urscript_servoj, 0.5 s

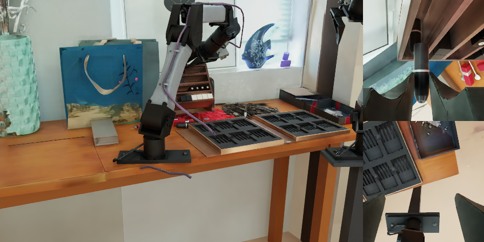R joints -12 85 110 -87 -6 -9, 273 -354 304, 48 0 -87, -2 -100 -1, 87. L joints -34 123 122 -79 -46 18, 414 191 202, 50 54 -68, -51 -45 -73, 17. Camera -1015 268 444, 95 -3 -31, -4 -100 0
servoj([-0.2052, 1.4758, 1.9223, -1.5174, -0.0968, -0.1596]) # right
rq_move(0) # right
servoj([-0.5896, 2.1468, 2.1263, -1.3714, -0.8077, 0.3060]) # left
rq_move(204) # left

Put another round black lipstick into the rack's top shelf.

servoj([-0.5698, 2.1889, 2.1500, -1.3428, -0.8283, 0.3402]) # left
rq_move(215) # left
